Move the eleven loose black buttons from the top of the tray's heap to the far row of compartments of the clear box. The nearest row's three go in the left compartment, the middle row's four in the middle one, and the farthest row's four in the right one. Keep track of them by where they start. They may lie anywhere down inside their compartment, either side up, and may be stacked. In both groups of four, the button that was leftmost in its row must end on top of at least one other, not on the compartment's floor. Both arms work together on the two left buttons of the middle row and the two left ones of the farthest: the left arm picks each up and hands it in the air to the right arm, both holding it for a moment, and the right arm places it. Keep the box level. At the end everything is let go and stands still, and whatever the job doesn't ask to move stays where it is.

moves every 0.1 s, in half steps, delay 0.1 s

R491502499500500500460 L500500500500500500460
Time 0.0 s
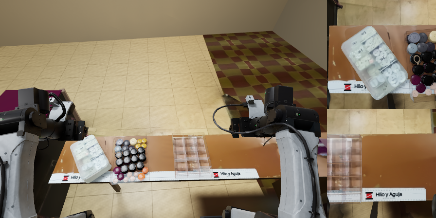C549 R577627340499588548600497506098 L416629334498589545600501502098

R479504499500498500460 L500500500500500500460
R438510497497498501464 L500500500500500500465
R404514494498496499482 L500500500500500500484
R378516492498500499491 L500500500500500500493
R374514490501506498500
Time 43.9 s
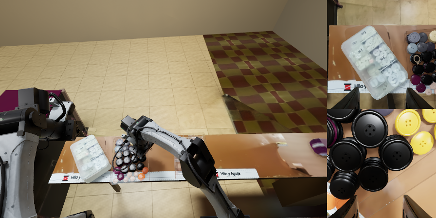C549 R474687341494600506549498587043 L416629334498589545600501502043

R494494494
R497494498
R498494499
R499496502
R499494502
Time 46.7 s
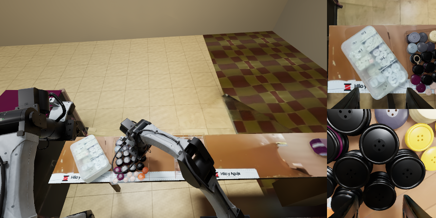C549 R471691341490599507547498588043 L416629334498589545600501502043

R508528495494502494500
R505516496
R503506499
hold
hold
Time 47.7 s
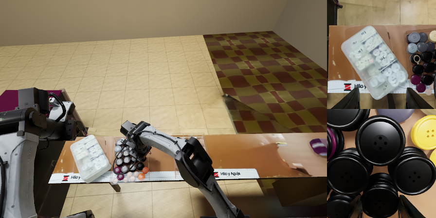C549 R472695340492600505547499588035 L416629334498589545600501502043

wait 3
R500486500503500502500
R500472500504500505500
R499440502508500510500
R498408503512500515500
R512400510514496516500
R529402518512490515500
R574426532507478507500
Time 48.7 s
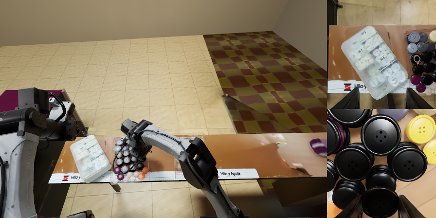C549 R473689339489599507547499588035 L416629334498589545600501502043

R617450550504468500500
R647460559502458497500
R653458561504450498500
R648456557504442498500
R646458554504440498500
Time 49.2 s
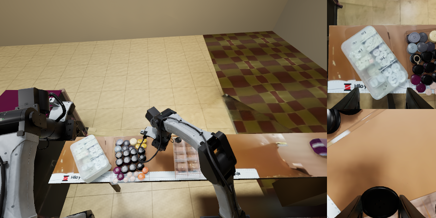C549 R500685349492600502533501594035 L416629334498589545600501502043

R646462554504438498500
R647466555506438499500
R621476548507446500500
R596484539507454500500
R556492523507466500500
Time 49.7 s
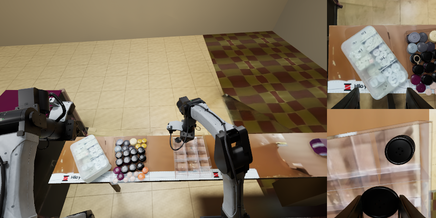C549 R530684360494600497506504600035 L416629334498589545600501502043

R532500513507476500500
R520502506506484499500
R515496507506490499500
R511490509506494499500
R509486508506496499500
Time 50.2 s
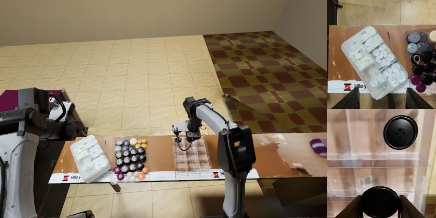C549 R535686360494600496494504600035 L416629334498589545600501502043

R509486508506498499500
R509486508506498499500
R509486508506498499500
R507486507506498499500
R505488508
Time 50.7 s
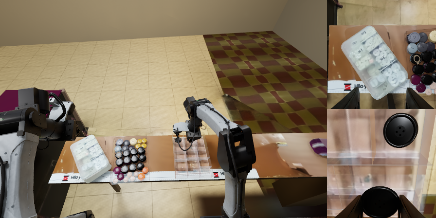C549 R536686361495600496493503600035 L416629334498589545600501502043

R501488506
R500488504
R500488504
R500488504
R500492504
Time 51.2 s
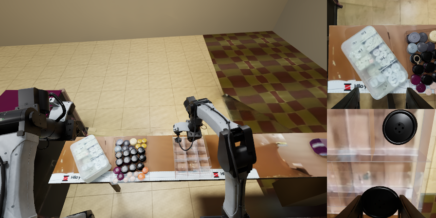C549 R537686361496600497493503600035 L416629334498589545600501502043

R498496503
R498498503
hold
hold
hold
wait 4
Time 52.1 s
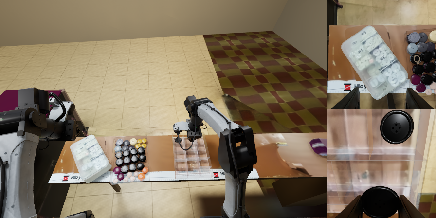C549 R537685361495600498493501600035 L416629334498589545600501502043

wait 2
R497510498
R495518497
R495538492
R498552485
R500556477489502498500
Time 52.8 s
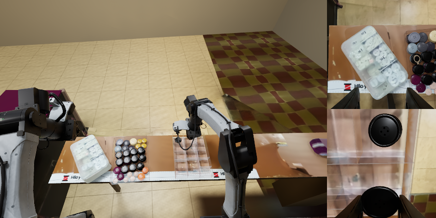C549 R536686364494600503493497600035 L416629334498589545600501502043

R503552476489502498500
R502552478489500498500
R502554475488500497500
R502552475488500497500
R502554475488502497500
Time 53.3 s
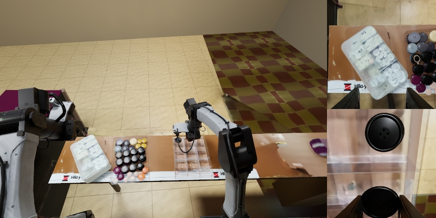C549 R536691364493600504493495600035 L416629334498589545600501502043

R503552473486500496500
R502554471486500496500
R503556473486500496500
R504554472484500495500
R504548472484500495500
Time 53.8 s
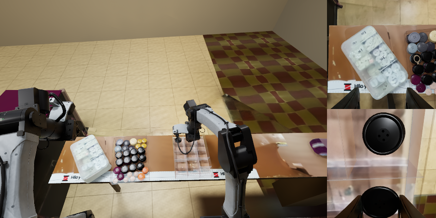C549 R536693365493600505493494600035 L416629334498589545600501502043

R504546472484502495500
R504546472486502496500
R504546472486500496500
R504544472484500495500
R504534479488502497500
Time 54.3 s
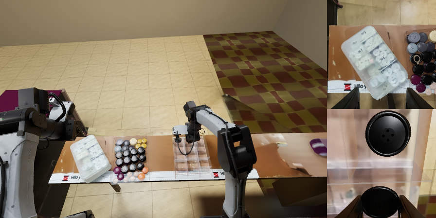C549 R536695363494600503493496600035 L416629334498589545600501502043

R502520485492502497500
R501508491
R499502497
hold
R500502500500500500507
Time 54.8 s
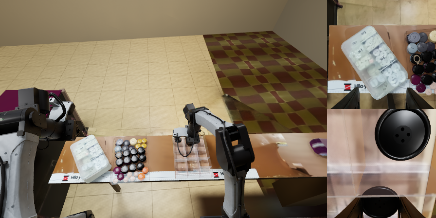C549 R537699362495600500494500600035 L416629334498589545600501502043

R500500500500498500507
R498500499500498500505
hold
hold
hold
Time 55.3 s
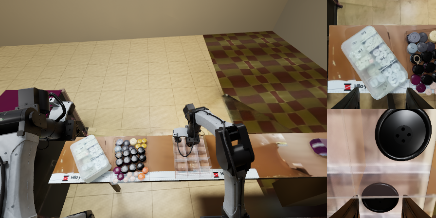C549 R537699362495600499494500600042 L416629334498589545600501502043

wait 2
R500478500503500502500
R500458500510500504500
R499420502517500506500
R500384504525500509500
R486376508529502511500
R478394505527504510500
R435432487515514510500
